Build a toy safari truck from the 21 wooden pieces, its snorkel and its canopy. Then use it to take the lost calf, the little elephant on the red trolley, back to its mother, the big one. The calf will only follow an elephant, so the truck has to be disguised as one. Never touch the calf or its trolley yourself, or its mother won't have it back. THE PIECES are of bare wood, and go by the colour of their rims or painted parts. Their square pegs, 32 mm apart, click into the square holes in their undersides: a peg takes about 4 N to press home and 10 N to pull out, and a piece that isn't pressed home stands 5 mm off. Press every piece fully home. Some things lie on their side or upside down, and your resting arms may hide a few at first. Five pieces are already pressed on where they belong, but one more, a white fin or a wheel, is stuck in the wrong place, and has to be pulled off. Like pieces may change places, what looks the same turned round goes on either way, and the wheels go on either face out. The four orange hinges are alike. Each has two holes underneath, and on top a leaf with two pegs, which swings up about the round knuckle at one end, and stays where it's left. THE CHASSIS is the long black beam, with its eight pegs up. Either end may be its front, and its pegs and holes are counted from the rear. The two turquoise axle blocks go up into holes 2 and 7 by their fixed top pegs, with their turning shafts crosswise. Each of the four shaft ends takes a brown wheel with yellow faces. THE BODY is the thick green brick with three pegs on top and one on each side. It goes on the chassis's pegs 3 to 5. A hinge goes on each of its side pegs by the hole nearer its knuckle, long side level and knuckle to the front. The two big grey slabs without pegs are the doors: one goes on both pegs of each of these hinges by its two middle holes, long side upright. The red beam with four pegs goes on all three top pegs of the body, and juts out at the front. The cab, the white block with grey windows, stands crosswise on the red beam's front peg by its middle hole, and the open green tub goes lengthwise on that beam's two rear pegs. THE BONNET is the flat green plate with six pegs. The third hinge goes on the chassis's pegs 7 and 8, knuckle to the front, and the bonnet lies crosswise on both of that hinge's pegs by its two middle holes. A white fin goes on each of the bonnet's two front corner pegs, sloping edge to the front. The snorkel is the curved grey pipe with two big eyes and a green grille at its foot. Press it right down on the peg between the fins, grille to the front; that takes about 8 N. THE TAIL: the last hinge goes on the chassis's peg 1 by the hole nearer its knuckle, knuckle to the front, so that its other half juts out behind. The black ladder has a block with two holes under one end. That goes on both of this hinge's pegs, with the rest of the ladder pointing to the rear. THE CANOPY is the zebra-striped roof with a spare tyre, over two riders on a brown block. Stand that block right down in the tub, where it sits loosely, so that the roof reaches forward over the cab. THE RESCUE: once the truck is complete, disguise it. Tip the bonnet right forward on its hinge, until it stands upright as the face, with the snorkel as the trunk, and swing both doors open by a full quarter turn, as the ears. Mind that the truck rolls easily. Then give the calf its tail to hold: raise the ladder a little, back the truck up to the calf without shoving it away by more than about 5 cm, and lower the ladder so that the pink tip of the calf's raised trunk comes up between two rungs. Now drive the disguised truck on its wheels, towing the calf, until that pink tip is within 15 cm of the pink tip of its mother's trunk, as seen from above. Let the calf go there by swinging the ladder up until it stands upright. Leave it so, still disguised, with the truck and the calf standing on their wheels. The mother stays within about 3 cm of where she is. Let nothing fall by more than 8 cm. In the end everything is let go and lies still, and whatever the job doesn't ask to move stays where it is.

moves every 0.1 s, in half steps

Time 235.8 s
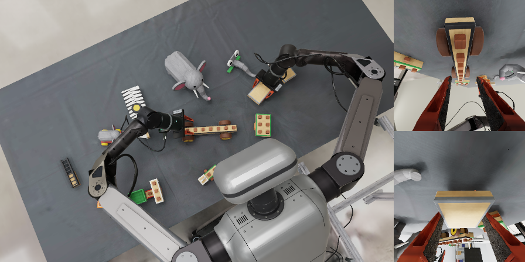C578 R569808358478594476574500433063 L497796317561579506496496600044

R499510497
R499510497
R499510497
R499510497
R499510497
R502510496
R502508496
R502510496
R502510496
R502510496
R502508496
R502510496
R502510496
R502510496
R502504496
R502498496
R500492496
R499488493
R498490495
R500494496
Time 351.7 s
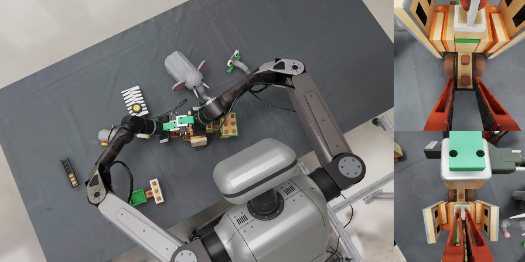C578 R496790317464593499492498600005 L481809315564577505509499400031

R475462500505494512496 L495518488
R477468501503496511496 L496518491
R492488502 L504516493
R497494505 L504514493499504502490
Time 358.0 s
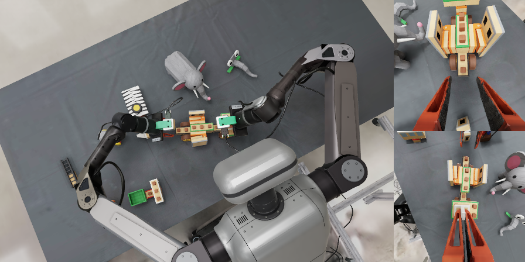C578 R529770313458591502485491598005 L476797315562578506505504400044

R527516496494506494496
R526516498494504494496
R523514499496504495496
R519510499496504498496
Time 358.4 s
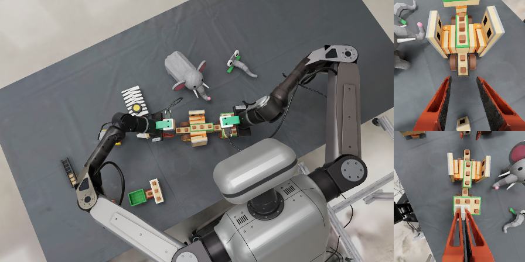C578 R534772313460592501488494599005 L476797315562578506505504400044

R515514497496504495496
R511516497494504494496
R508518498496504495496
R508518498496504495496
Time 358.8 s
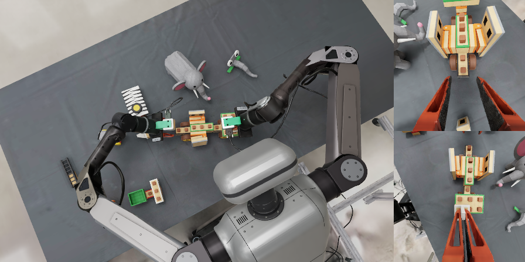C578 R535774312462592499488496599005 L476797315562578506505504400044

R509516500496504495496
R508514502495504497496
R508514502495504497496
R506514501497504496496
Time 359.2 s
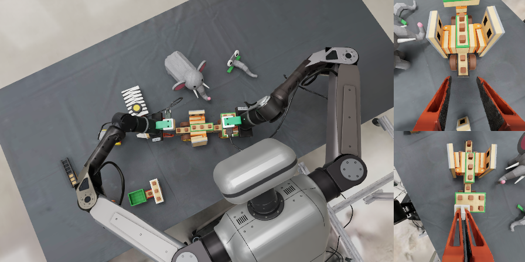C578 R536776313463593498490498600005 L476797315562578506505504400044

R505512498497504496496
R504510497
R504510500
R504510502
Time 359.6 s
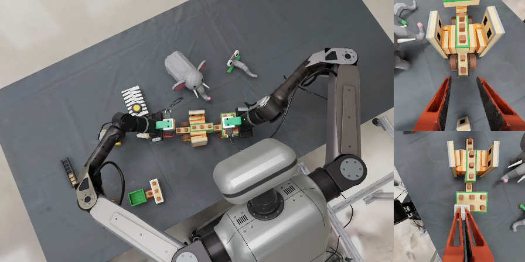C578 R536777312464593498491499600005 L476797315562578506505504400044

R504512502
R502512501
R502510501
R502510501
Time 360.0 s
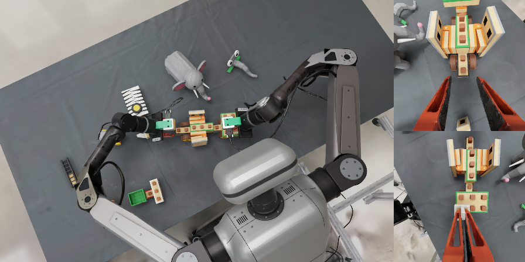C578 R536778312464593497491499600005 L476797315562578506505504400044

R502510501
R502512501
R504512502
R504510502
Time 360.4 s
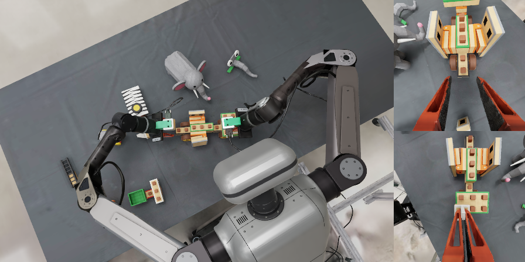C578 R536779312463593498491499600005 L476797315562578506505504400044

R504508502
R502506501
R502506501
R502504501
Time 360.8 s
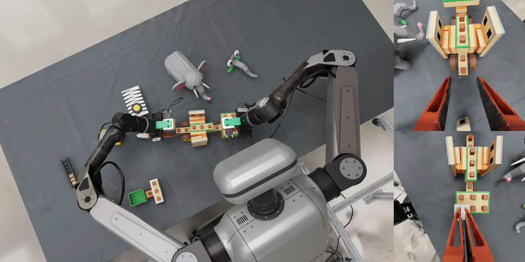C578 R537780312464593497492500600005 L476797315562578506505504400044

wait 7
R500504500
R502506501498500499496
R503506499
R503506499499502497496
R503506499
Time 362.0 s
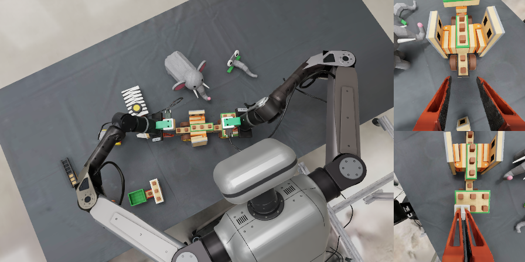C578 R537781313465594498492500600005 L476797315562578506505504400044

R501506498
R501504498499502497496
hold
R499504497
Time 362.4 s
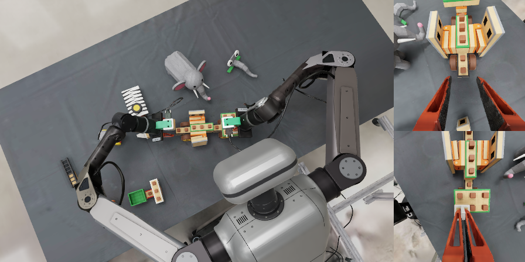C578 R537782313466594498493500600005 L476797315562578506505504400044

R499504497
R499506497
R498506499
R499506497
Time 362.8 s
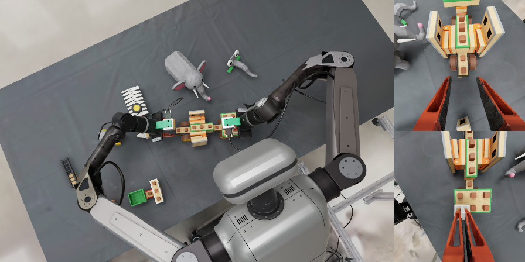C578 R538783313466594498493500600005 L476797315562578506505504400044

R499504497
hold
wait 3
R499500497
R497498496498500499496
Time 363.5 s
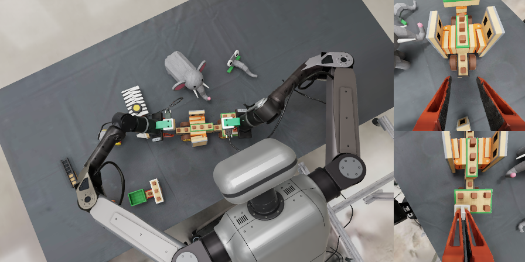C578 R537783313466594498493500600005 L476797315562578506505504400044

R497498496
hold
hold
hold
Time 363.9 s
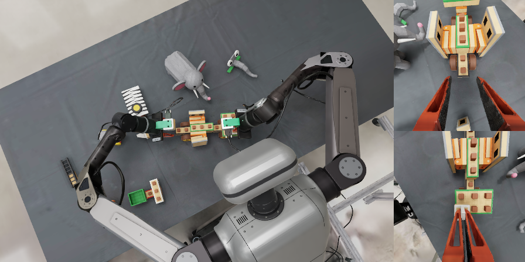C578 R537783312467594497493501600005 L476797315562578506505504400044

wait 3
R501502498
hold
R501504498
R501504498
R501506498
R500508500
R501508498
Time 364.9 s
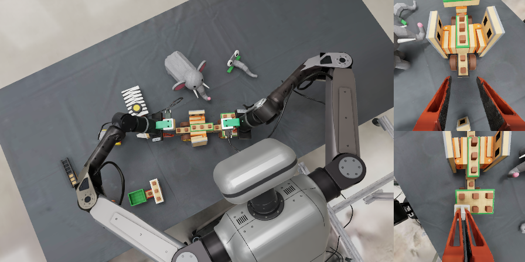C578 R537784312467594497493501600005 L476797315562578506505504400044

R500506500
R500504500
hold
hold
hold
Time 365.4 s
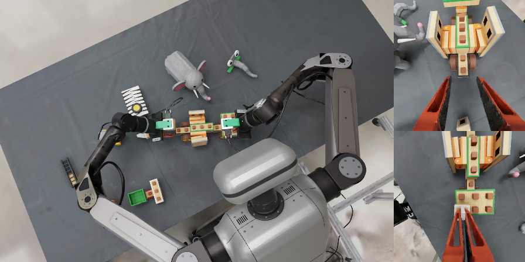C578 R537784312467594497494501600005 L476797315562578506505504400044

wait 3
R501496498
R500490500
R500484500
R500482500
R499488502
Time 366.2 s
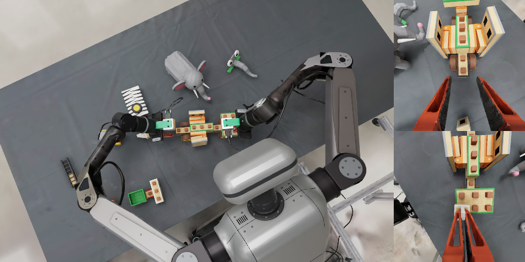C578 R538784312468595497494501600005 L476797315562578506505504400044

R498494504
R499498502
R499500502
R499502502
hold
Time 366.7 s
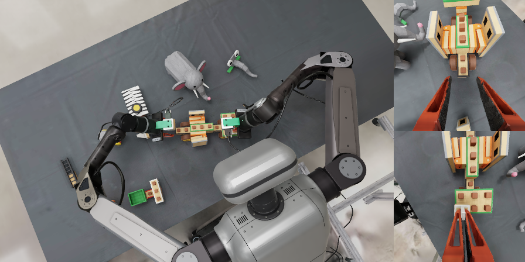C578 R537783312467595497494501600005 L476797315562578506505504400044

R500502500
R500504500
R500506500
R502504501
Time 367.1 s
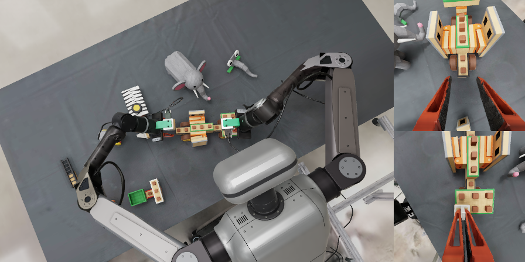C578 R537784312467594497494501600005 L476797315562578506505504400044

R502504501
R501504503
hold
hold
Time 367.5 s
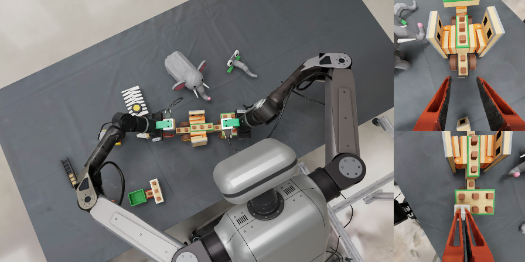C578 R537785312467594497493501600005 L476797315562578506505504400044

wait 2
R500504500
R501508498
R501506498
R503506499499500497496
R503506499
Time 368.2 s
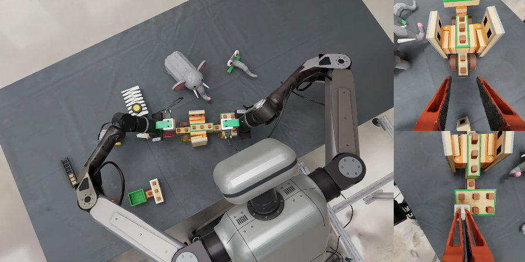C578 R537786312467594497493500600005 L476797315562578506505504400044

R503508499
R503508499
R504510500
R504510500
R504510500497502496496
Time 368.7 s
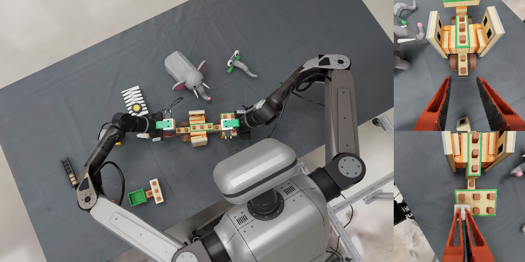C578 R537786312467594497493500600005 L476797315562578506505504400044

R505510498
R505510498
R505510498
R505510498
R505510498
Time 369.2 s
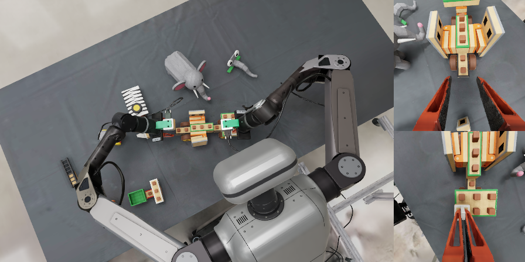C578 R537787312467594497493501600005 L476797315562578506505504400044

R501504498
R498498499500500500496
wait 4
R499500502500500500517 L495498488499502506500
R499500502500500500517 L489496478499502511500
R499500502500500500513 L489496474497502510500
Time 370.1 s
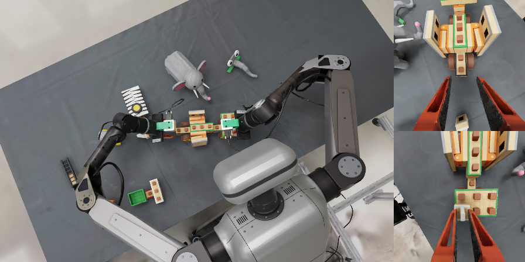C578 R537787312468595497493501600020 L475796313559580505504504400044

R502490501 L483498473498500508528
R504484502 L484498471499502506528
R504478502 L482494470499502506517
R502474505 L482494470499500506500
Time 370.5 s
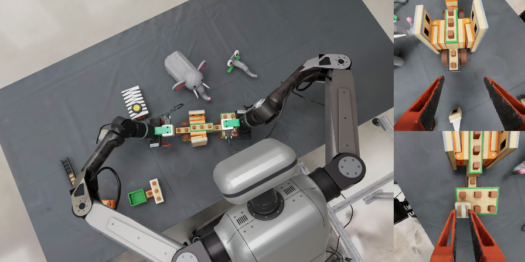C578 R538786312469595496493502600021 L473795308556583504503503400071

R503474504 L484496471499500506500
R503472504 L482498470499500506500
R504470502504498505500 L482496470499500506500
R504468502504498505500 L483496468499498506500
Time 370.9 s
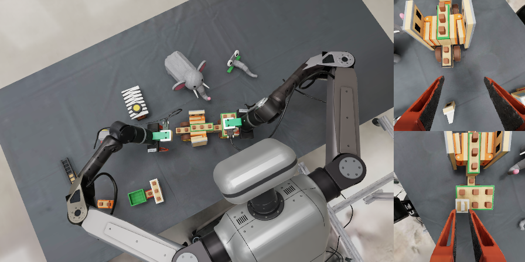C578 R539783312469595497493501600021 L471794304553584504503503400071

R506468501504498505500 L483496468499498506500
R505468503504498505500 L483496468499500506500
R505468503504498505500 L482496470499500506500
R504470502 L483496473499500506500
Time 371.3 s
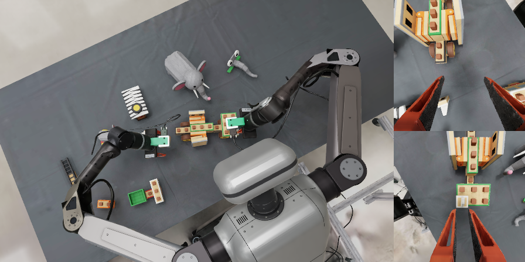C578 R541778312468595498492500600021 L468793298550587504503503400071

R504472497504496505500 L484498471499498506500
R506474494504494505500 L484498471502498505500
R507474490504492505500 L483498468500498504500
R507474490505492503500 L482496470499498506500
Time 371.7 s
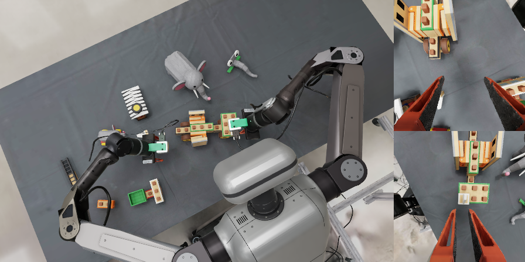C578 R543775311467594498489498599021 L466793293547588505504503400071

R506474492505494503500 L484496471499498506500
R506474492504492505500 L485496469499498506500
R507474490504492505500 L483498468499498506500
R505480496505496503500 L486498479
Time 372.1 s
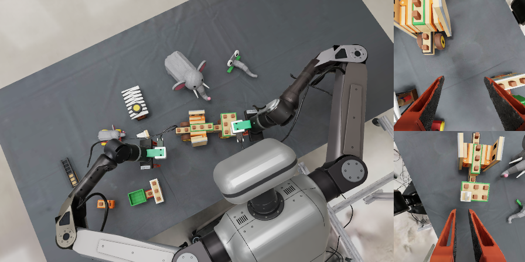C578 R544771309467594498485497599021 L463792288544590505505503400071

R503482495505496503500 L486498479500496504500
R505482491504494502500 L486498475500496504500
R506482489504492502500 L483496468500496504500
R505482491504494502500 L481496467499496506500
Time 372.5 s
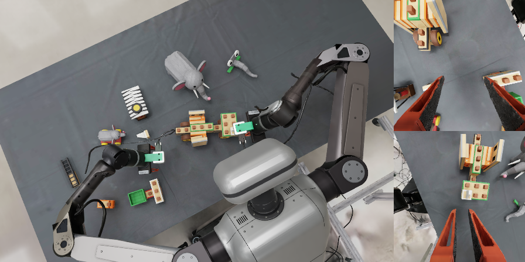C578 R546769307467594499482495598021 L461791283541591506507503400071

R506482489504494502500 L483498468499496506500
R504482488504492502500 L485498469499496506500
R504482488504492502500 L483498468499496506500
R500484491504494502500 L487498477
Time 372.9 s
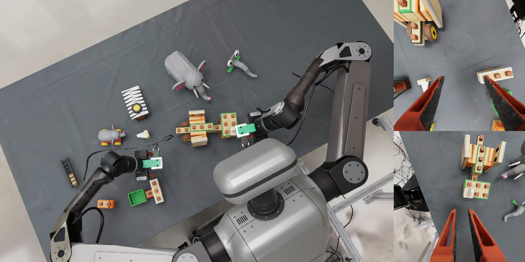C578 R547767306467595499479494598021 L458791278538592507509503400071

R498490495 L487498477500496504500
R497494496 L486498475500496504500
R499494497 L483498468499496506500
R498494499 L483500468499494506500
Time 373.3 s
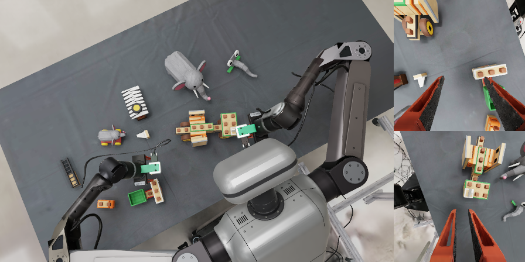C578 R547766305467595499478493597021 L456790273535593508511504401071

R498494499 L485498469499494506500
R498494499 L483498468497494505500
R498494499 L483500468497494505500
R496496498 L487500477
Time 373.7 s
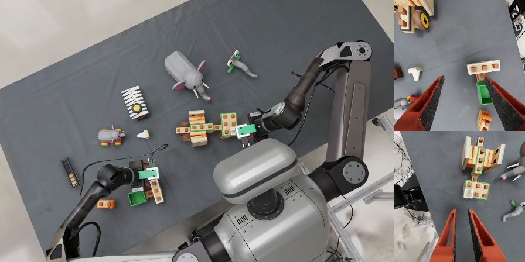C578 R547766305467594499478493597021 L454790268532594508515503401071

R499496497 L490500476500496504500
L487502473499494506500
L486502467497494505500
L484502466497494505500
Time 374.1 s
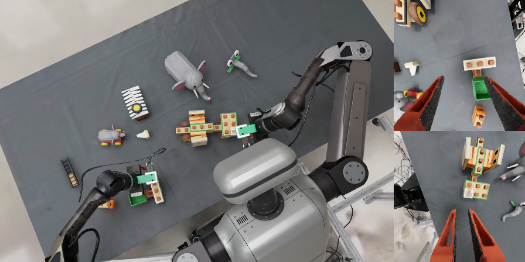C578 R547766305467594500478493597021 L451790264528595509518504402071

L486502467497492505500
L487502466497492505500
L489502474498494504500
L489506474497494505500
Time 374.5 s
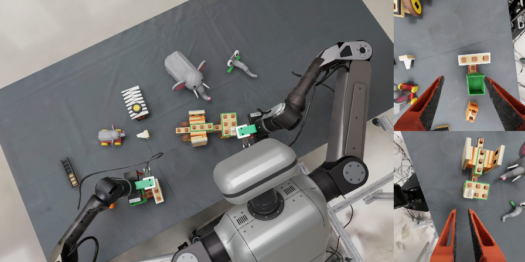C578 R547766305467594500477492597021 L449790259525596510522504403071

L488506471497492505500
L488506467495492504500
L487506470495492504500
L490506472497494505500
